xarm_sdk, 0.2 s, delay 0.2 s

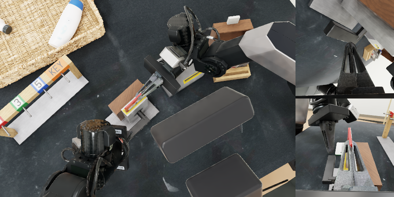R 336 17 162, -25 97 9, 97 25 -1, 4. L 275 89 104, 27 -50 -82, 77 -39 50, 0. Camera 199 76 817, 18 -10 -98, -49 -87 0
right.set_servo_cartesian([336.0, 17.3, 162.0, -4.9, -85.0, -70.8])
right.set_gripper_position(35)
left.set_servo_cartesian([274.9, 89.3, 104.2, 148.7, 16.5, 53.4])
left.set_gripper_position(0)

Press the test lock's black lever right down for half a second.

right.set_servo_cartesian([336.5, 17.0, 148.5, -4.1, -85.2, -72.0])
right.set_gripper_position(0)
left.set_servo_cartesian([272.1, 91.1, 86.5, 150.0, 16.3, 53.8])
